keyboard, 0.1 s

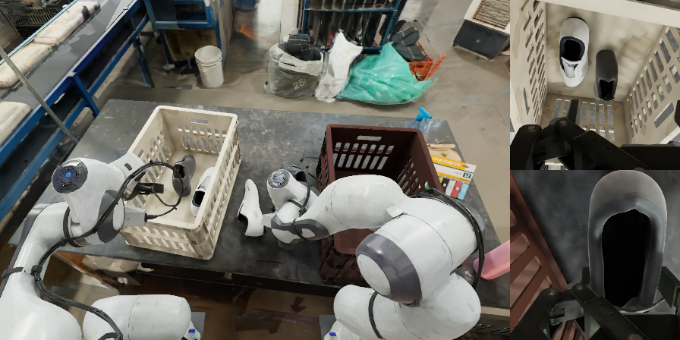R 123 991 507, 21 97 9, -89 15 43, 67. L -361 708 470, 1 88 48, -100 1 1, 88. Camera 1112, -2 79 61, 100 2 0

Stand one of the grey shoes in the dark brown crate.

R> r5 x39 L> a1 f7 w13 k1
